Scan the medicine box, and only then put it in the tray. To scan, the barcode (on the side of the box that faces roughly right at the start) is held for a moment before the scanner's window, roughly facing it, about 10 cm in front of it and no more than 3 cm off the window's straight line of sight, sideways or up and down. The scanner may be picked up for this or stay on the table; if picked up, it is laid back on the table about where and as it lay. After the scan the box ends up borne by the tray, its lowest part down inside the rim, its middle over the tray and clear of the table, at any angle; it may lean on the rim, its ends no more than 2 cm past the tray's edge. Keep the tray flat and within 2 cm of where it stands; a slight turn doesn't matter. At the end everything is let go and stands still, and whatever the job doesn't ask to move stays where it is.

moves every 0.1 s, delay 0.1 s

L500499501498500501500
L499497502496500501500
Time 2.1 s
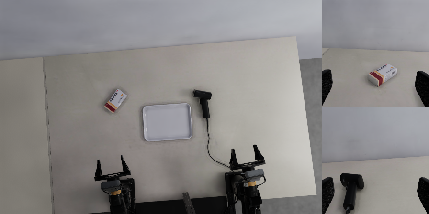C587 R598823221483507598598512516100 L444824208482510598598502518100

L499493507491500503500
L498490511487501505500
L498488518483502507500
L497488522480503507500
L497490528478505507500
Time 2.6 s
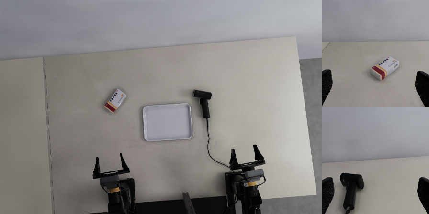C587 R598823221483507598598512516100 L443820213482527594598510516100

L497492532478506507500
L498497537478509507500
L498501539478510506500
L497506541479510504500
L497510541481510503500
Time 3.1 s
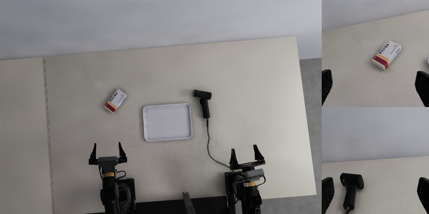C587 R598823221483507598598512516100 L442818228488554583597523499100

L498509530486508501500
L498512530487508501500
L498516533486509500500
L498514531488508500500
L498518531488509500500
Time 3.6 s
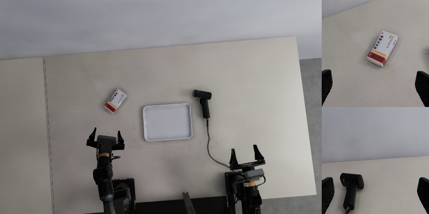C587 R598823221483507598598512516100 L441825242496571570596524482100

L498521532488510499500
L498523533489510499500
L498527532489511498500
L499529530490511497500
L499531530490511497500
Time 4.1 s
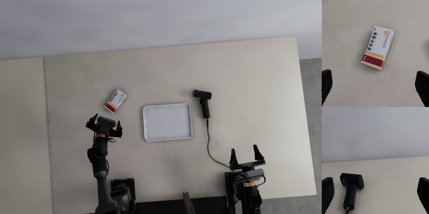C587 R598823221483507598598512516100 L440833254504580559593519467100

L500521520493508498500
L501523519493508497500
L501527520493509497500
L500533524492510496500
L501524516494507497500
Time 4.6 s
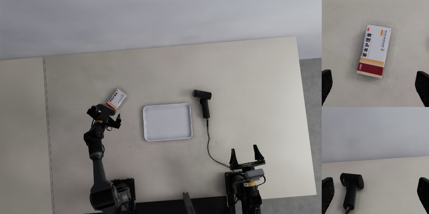C587 R598823221483507598598512516100 L439847265514587547587511453100

L502524514495507496500
L502524514495507496500
L502526514495508496500
L502521510496506496500
L502517508497505496500
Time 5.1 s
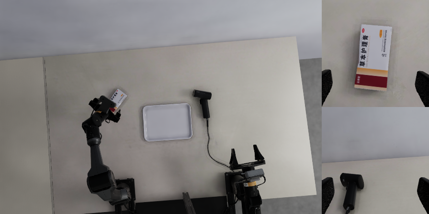C587 R598823221483507598598512516100 L439857271521589539583505444100

L502514507498504497500
L503512505498504497500
L503510504498503497500
L502509504498503497500
L502507503499502498500
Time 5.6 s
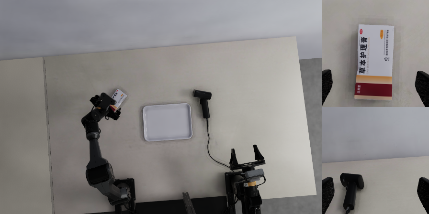C587 R598823221483507598598512516100 L439862273525590537581502441100

L502507502499502498500
L502507503499502498500
L502506503499502498500
L503504502
L503501500
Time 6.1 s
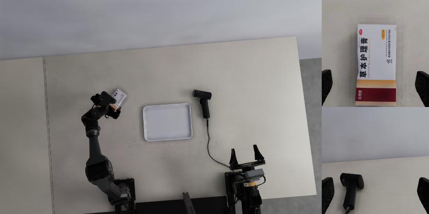C587 R598823221483507598598512516100 L439866274526590535579501439100

L502500500
L502500500
L502500500
L503500500
L502499499
L502499499
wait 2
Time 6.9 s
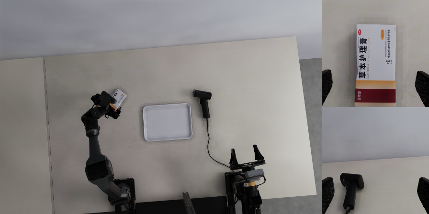C587 R598823221483507598598512516100 L439866274527590534579500438100

hold
hold
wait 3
L501505502
L502510504
L503519506
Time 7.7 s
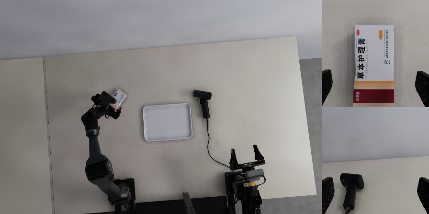C587 R598823221483507598598512516100 L439866274528590534579499438100

L505527507
L503527508
L504526507
L505521505
L505517503
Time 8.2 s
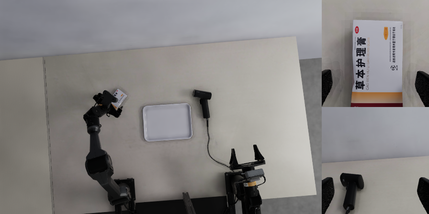C587 R598823221483507598598512516100 L440876276529590534579498439100

L504512502
L504510501
L503507500500500500495
L503505499500500500495
L503505499500500501490
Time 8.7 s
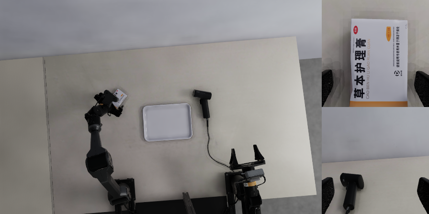C587 R598823221483507598598512516100 L440878277529589534579498439097

L502505499500500501490
L502505499499500501490
L503505498499500501490
L503504498499500501490
L503504499500500501490
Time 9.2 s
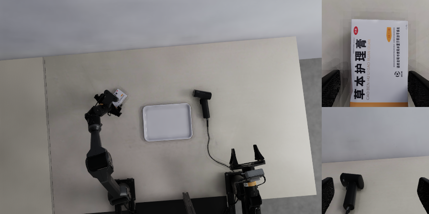C587 R598823221483507598598512516100 L440878277529589534579498439076

L503504498500500501490
L503504498499500501490
L503504498499500501490
L503503499500500501490
L502503499500500501490
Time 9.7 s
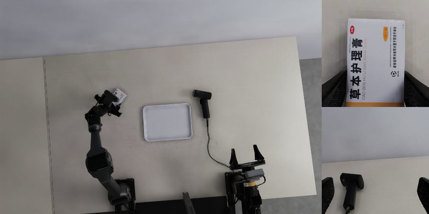C587 R598823221483507598598512516100 L441878277529589534579498439060

L502503499500500501490
L502503499500500501495
L502503499500500501495
L502498499499500501495
L502492499499500501505
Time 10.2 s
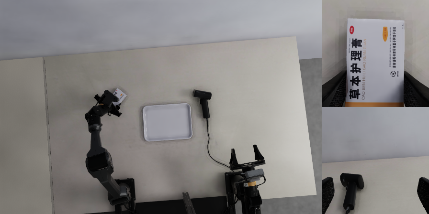C587 R598823221483507598598512516100 L441878277529589534579498439060

L514482500499498501500
L525472502499496502500
L537474504498494502500
L544482504497493502500
L546490503497492502500
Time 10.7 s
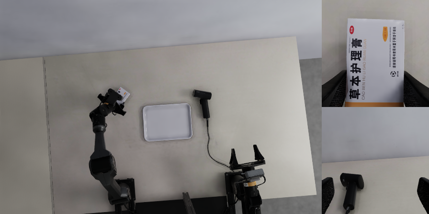C587 R598823221483507598598512516100 L450871278526591533583497444060

L545493504498490502500
L544494506499489502500
L543495508499489503500
L528494508501492503500
L528494509501492503500
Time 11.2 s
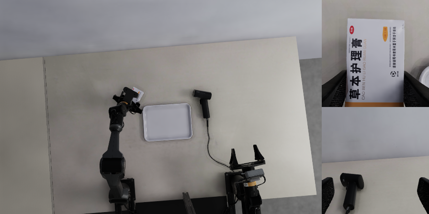C587 R598823221483507598598512516100 L469870278520593530589496454060

L532497508500491503500
L539498509499488503500
L530499505499492502500
L531500503498493502500
L534500504498492502500
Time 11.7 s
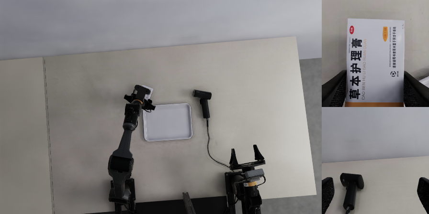C587 R598823221483507598598512516100 L480870280515594530593497464060

L539500505498489502500
L530499503499493502500
L531499503499494502500
L534499504499493502500
L535499505499491502500
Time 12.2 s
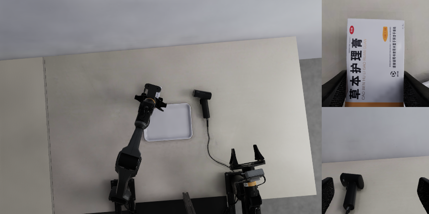C587 R598823221483507598598512516100 L493870281510595528597497474060

L531499502499494502500
L526499502499496502500
L522499503500497502500
L519499503500497502500
L518499502501497502500
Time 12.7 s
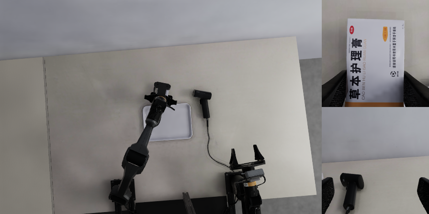C587 R598823221483507598598512516100 L504870283506596526598498482060

L515499502
L513498502
L510498502501499501500
L509500502
L508502502
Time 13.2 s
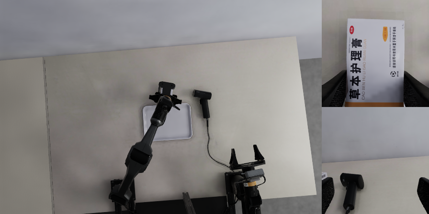C587 R598823221483507598598512516100 L509871283505597525599499484060

L509504501501499501500
L507502501
L505500501
L503498501
L502498502
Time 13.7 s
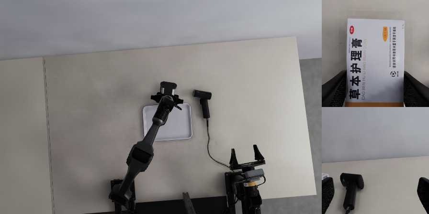C587 R598823221483507598598512516100 L511872283505597525599499485060

L503498502
L502498502
L502498501
L502498501
L502498501
L502498501
L502498501
L502498501
L502498501
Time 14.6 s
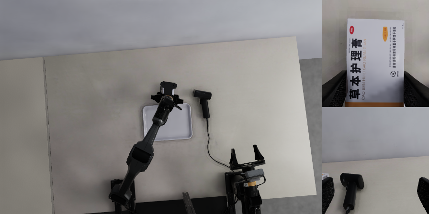C587 R598823221483507598598512516100 L511872283504597525599499485060

L502498501
L502498501
L501499501
L501499501
L501499501
L501499501
L501498501
L501499501
L501499501
L501499502
L501499501
hold
L501499501
L501499502
L500499502
L500499501
L501499501
L501493501
L500488500501499500500
L500485485503497500500
L500482471504496500500
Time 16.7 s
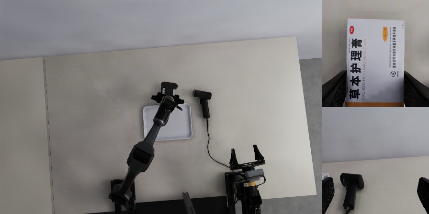C587 R598823221483507598598512516100 L511870282503597526599501487060

L501487474504496500500
L502493472505495499500
L500498467506494499500
L499500462507493499500
L501500460508493499500
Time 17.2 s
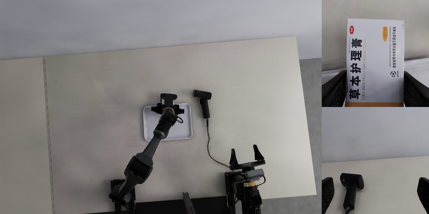C587 R598823221483507598598512516100 L511867267500595532600502494060

L501501460509492499500
L501501462508492498500
L501509466507493498500
L500516470506494498500
L500521481504496499500
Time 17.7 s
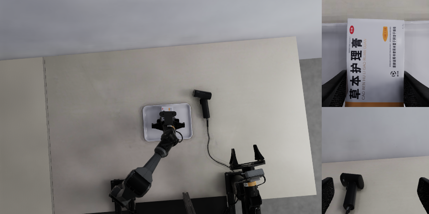C587 R598823221483507598598512516100 L511870251497591541600502504060

L500522491503497499500
L500518498
L499518499
L498515498
L498511498
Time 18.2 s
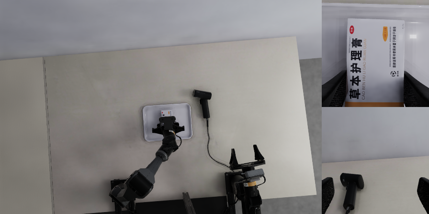C587 R598823221483507598598512516100 L511876249497590544600500507060

L498508498
L498506498
L498506497499501501540
L498506497499501501540
L498506497499500501527
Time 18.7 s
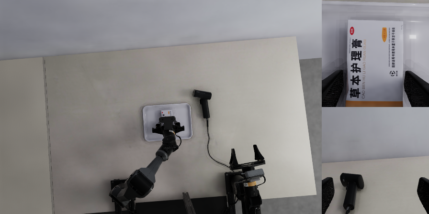C587 R598823221483507598598512516100 L511876249497589545600500507082

L498505497499500501507
L498505497
L497506497
L497505498
L497501497
L497496496
L496483493
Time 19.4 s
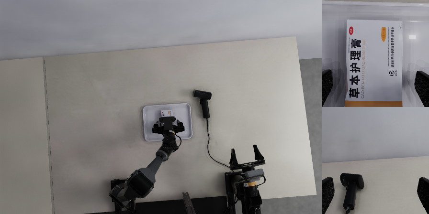C587 R598823221483507598598512516100 L512876249498589545600499506099

L495470490
L489460483
L485456477498499502500
L480462473497499503500
L477470470497500503500
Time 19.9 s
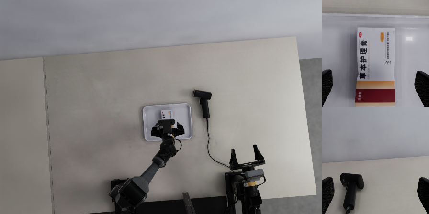C587 R598823221483507598598512516100 L510861245499589547600498507099

L480482475497500503500
L484491480497500503500
L490498487497500502500
L493502492497500502500
L495503494497500502500
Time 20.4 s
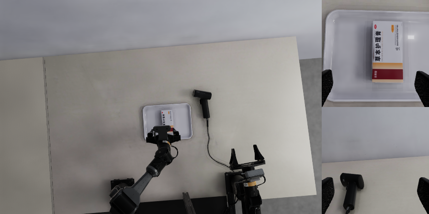C587 R598823221483507598598512516100 L505853239498589546600499507099

L495504495498500502500
L495503495
L496503496
L496503496
L496503496
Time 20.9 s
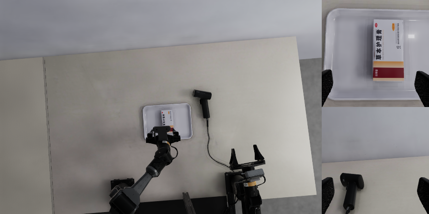C587 R598823221483507598598512516100 L505853238498589545600499506099

L496503496
L496503496
L496503496
L497502497
L498501498
L499501499
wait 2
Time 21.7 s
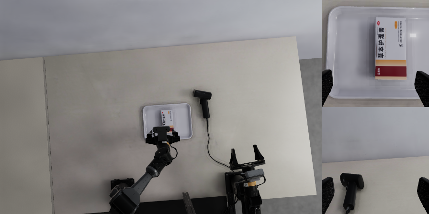C587 R598823221483507598598512516100 L504853238497589545600500507099

hold
hold
hold
hold
hold
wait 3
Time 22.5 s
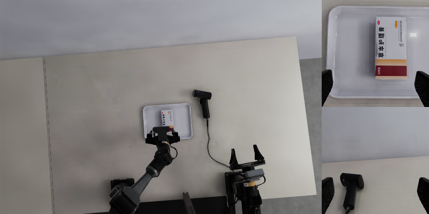C587 R598823221483507598598512516100 L504853237497590544600500506099

hold
hold
hold
hold
hold
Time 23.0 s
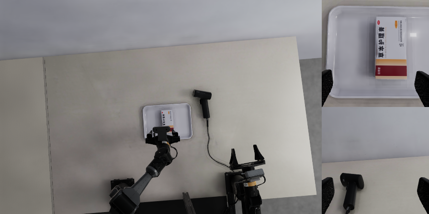C587 R598823221483507598598512516100 L504853237497590544600500506099

done
